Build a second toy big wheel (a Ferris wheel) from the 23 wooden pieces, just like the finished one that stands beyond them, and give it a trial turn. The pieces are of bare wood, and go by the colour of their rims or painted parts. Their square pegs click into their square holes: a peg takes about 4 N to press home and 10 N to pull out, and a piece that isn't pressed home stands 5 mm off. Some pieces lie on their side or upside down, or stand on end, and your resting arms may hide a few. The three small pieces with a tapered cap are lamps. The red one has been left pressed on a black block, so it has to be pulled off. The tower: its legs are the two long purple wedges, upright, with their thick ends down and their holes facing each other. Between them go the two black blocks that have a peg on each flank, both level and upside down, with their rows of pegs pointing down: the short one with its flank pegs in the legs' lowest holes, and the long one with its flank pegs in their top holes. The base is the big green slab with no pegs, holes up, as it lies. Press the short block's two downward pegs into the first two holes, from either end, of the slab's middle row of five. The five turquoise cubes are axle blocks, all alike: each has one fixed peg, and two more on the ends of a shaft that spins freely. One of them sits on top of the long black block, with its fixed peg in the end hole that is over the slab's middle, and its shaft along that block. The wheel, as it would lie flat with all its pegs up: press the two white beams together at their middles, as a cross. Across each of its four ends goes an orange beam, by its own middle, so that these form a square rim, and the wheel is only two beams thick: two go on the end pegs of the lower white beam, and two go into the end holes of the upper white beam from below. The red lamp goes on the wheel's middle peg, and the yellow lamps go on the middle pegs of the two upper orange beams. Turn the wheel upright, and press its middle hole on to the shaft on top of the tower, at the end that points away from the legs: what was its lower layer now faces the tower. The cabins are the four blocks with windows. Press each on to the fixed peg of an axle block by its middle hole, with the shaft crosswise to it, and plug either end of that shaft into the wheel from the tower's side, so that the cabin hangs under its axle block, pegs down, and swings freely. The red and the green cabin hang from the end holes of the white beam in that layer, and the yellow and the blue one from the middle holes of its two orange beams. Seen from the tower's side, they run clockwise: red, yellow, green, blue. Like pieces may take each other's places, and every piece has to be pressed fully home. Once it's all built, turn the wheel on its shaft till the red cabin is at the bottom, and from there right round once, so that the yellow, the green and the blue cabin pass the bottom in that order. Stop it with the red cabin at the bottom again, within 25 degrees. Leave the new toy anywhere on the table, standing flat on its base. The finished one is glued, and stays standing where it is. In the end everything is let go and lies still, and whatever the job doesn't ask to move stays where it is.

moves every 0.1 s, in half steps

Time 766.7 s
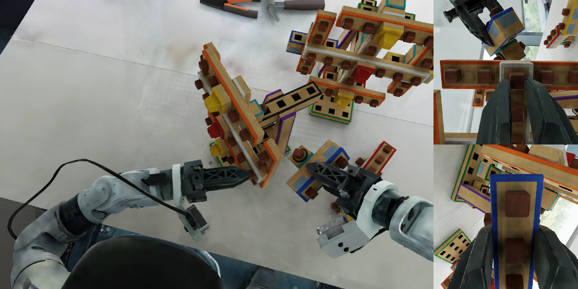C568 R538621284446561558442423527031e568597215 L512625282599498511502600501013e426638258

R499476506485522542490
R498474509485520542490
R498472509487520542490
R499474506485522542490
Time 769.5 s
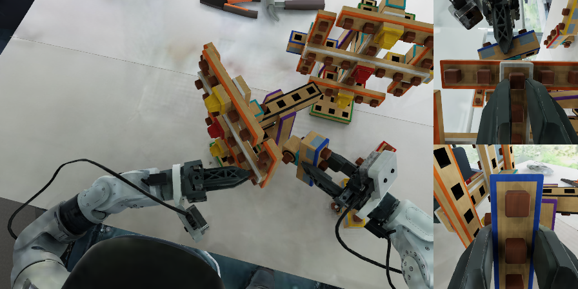C568 R536624290427512568569515571031e568606214 L512625282599498511502600501013e426638258

R490502500491504516490
R485498495496502509490
R482496494498500509490
R485494495499500506490
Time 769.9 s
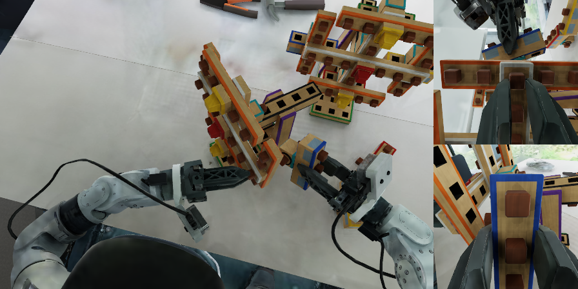C568 R535625289429511569569525567031e568607213 L512625282599498511502600501013e426638258

R489490498
R494492499
R496490501
R498490502
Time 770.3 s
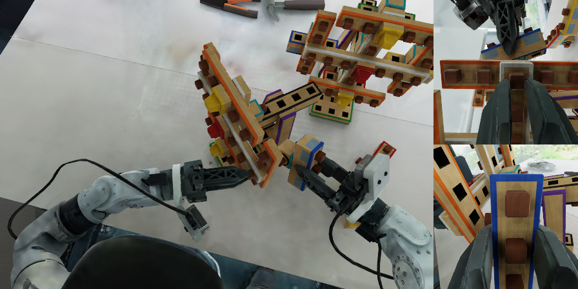C568 R533625289429511569569527567031e568607213 L512625282599498511502600501013e426638258

R498490502
R498492502
R498492502
R498494502
R500496500
hold
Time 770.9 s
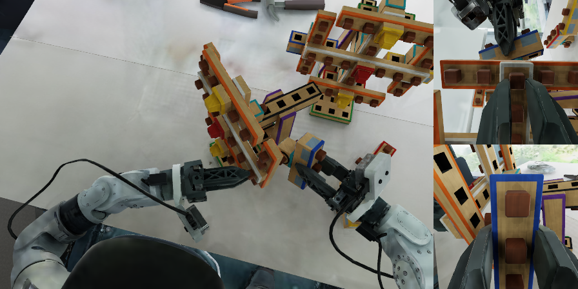C568 R533624289429510569569525568031e568607213 L512625282599498511502600501013e426638258

hold
hold
hold
R505502495509506502490
R510502492519510504490
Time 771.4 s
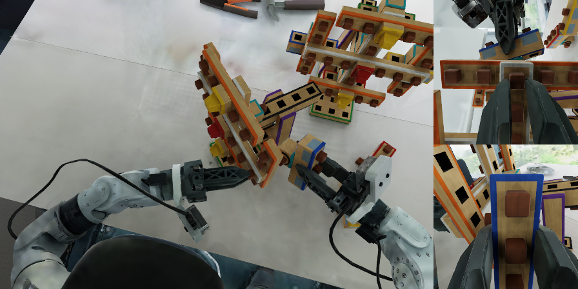C568 R534625289430507571570525567031e567608212 L512625282599498511502600501013e426638258

R512498487531516503490
R509492484537518502490
R504492481541520501490
R502490479541520501490
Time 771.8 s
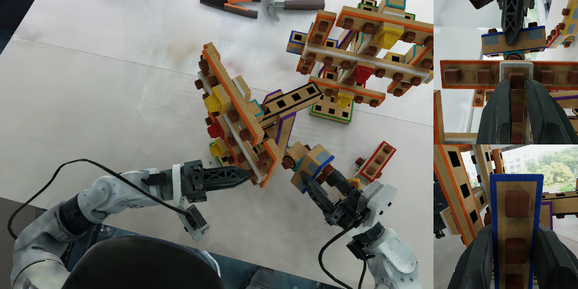C568 R536625286440489579577515562031e565615206 L512625282599498511502600501013e426638258

R501494477541520501490
R501498475539520502490
R500502473537520502490
R500504473535518502490
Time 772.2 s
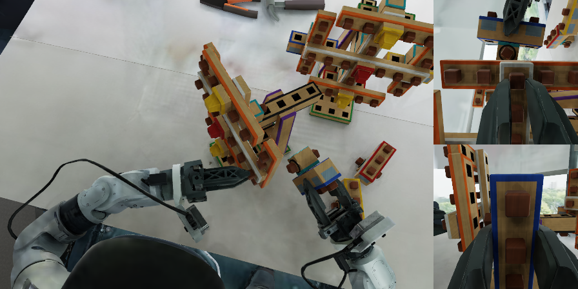C568 R537623282451467581585503552031e559626202 L512625282599498511502600501013e426638258

R490506475525512501490
R481508480514508499490
R478508482508502498490
R476504485
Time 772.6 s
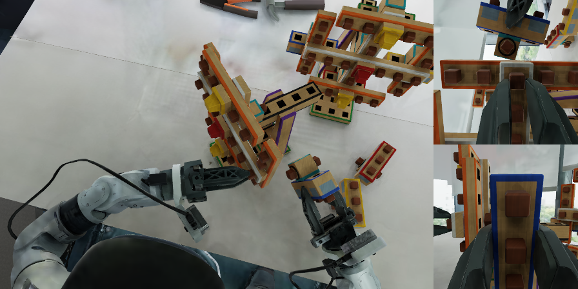C568 R536624280456459580588498547031e555631200 L512625282599498511502600501013e426638258

R475504487
R473506490
R473504490
R477504491
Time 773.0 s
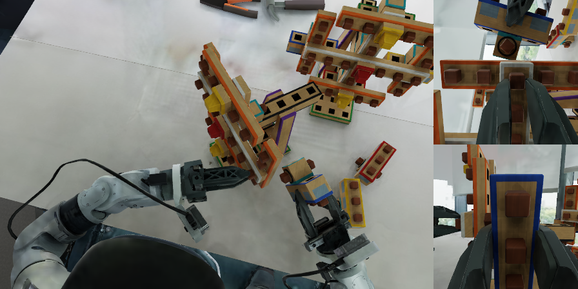C568 R533624278456458580588497547031e554631199 L512625282599498511502600501013e426638258

R484504491
R489504494
R489504496
R489504496
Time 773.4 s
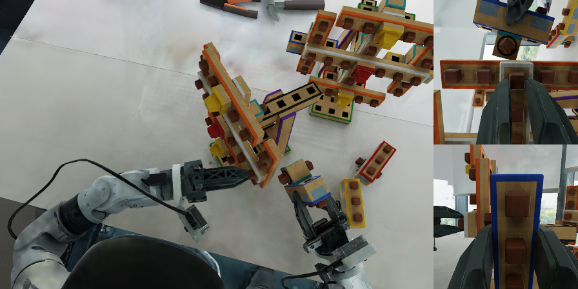C568 R533624278456458579588497547031e554631199 L512625282599498511502600501013e426638258

R489504496
R493504497
R496502499
hold
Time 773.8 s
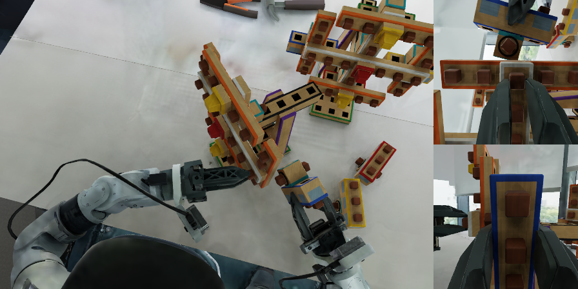C568 R532624277455458579588498548031e554631199 L512625282599498511502600501013e426638258

hold
R497500505
R496500509
R494502510
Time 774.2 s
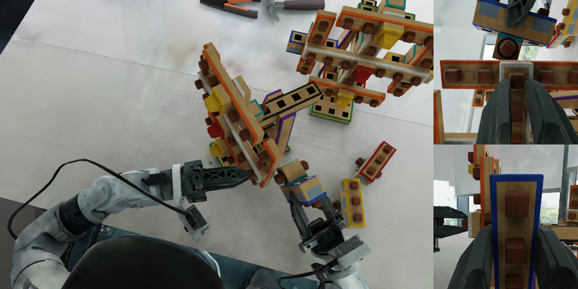C568 R531624278456458579588498548031e554632199 L512625282599498511502600501013e426638258

R495506507
R497508507
R499512506
R497514507
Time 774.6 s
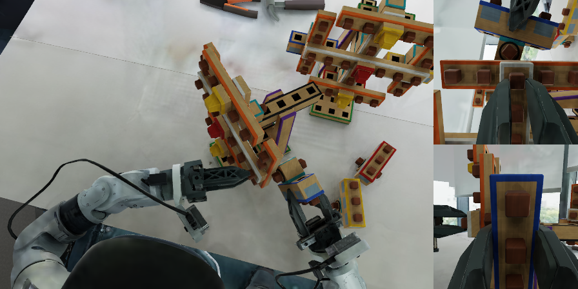C568 R530625279456457579588498548031e553633200 L512625282599498511502600501013e426638258

R497514507
R497516507
R499514504
R500510502
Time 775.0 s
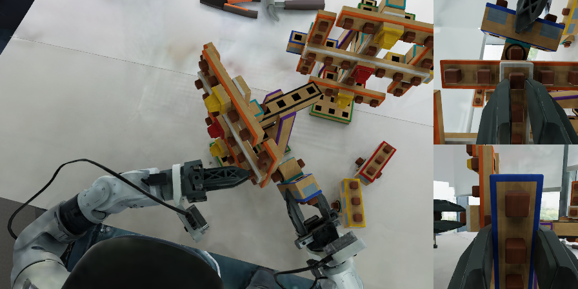C568 R530627279456457579588498548031e552634201 L512625282599498511502600501013e426638258

R500508502
R503504495
R506502490
R506502490
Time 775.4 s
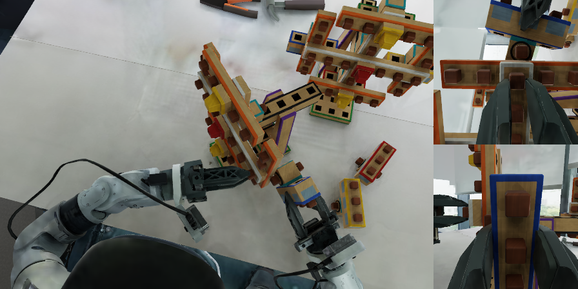C568 R530628278455459579587498548031e552634200 L512625282599498511502600501013e426638258

R507496494
R506498499
R504498499
R504498501
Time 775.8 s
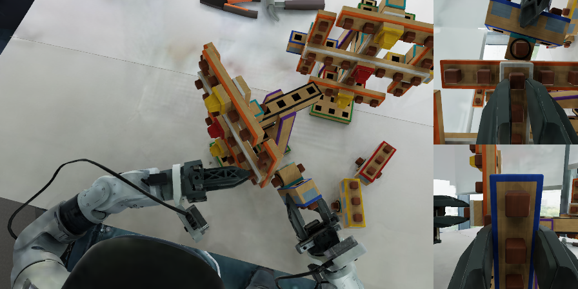C568 R531628278455458579587498548031e552634199 L512625282599498511502600501013e426638258

R504498501
hold
hold
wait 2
R514500507
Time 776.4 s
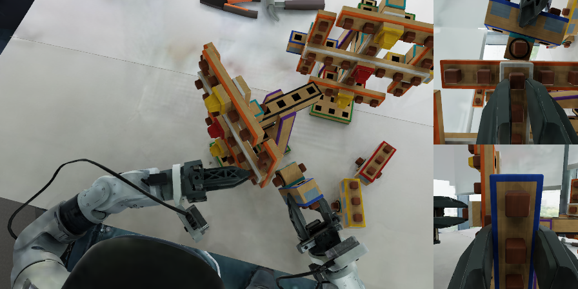C568 R531627278455458579587498548031e553633200 L512625282599498511502600501013e426638258

R527500512
R533502519503494493490
R530504524505486487490
R526506527508480480490
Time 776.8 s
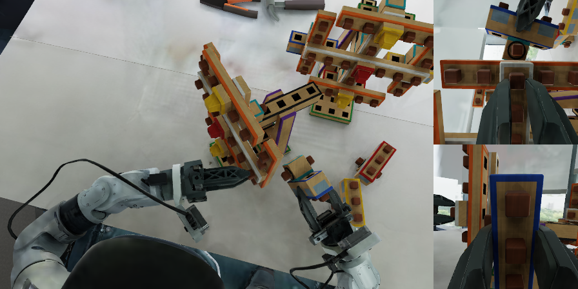C568 R535627281447458574584490554031e555633205 L512625282599498511502600501013e426638258

R526510525509478477490
R518512516505486485490
R518512515503488487490
R513510513503486487490
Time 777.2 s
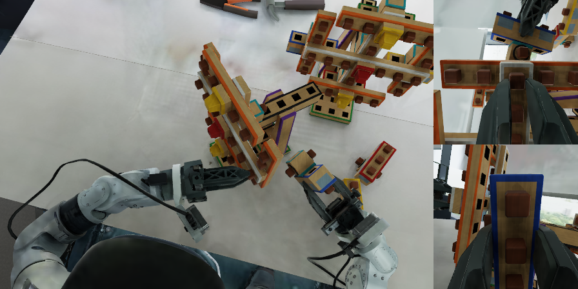C568 R537628284436461566576480562031e556634213 L512625282599498511502600501013e426638258

R516506517506486489490
R513506512503492493490
R503504503499496496490
R494502499499496496490
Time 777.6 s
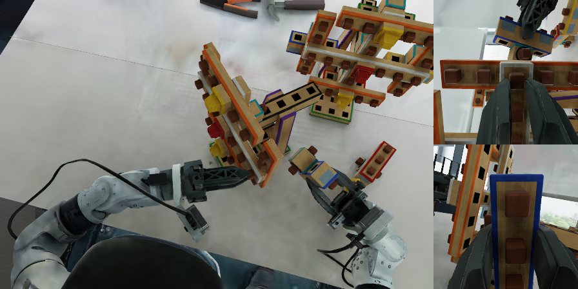C568 R539629286429463560570473566031e556634218 L512625282599498511502600501013e426638258

R487500497501494496490
R485502497501494496490
R487500499
R492500500
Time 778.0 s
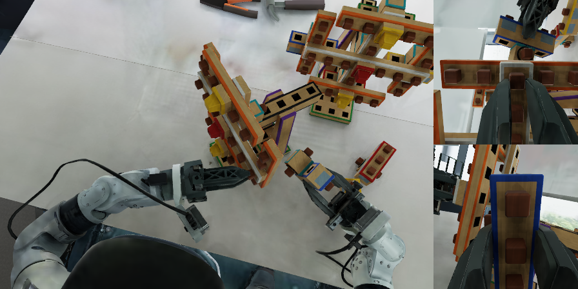C568 R537629285427464559568472568031e557634218 L512625282599498511502600501013e426638258

R496500501
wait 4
R494490510
R490480519
R485474524
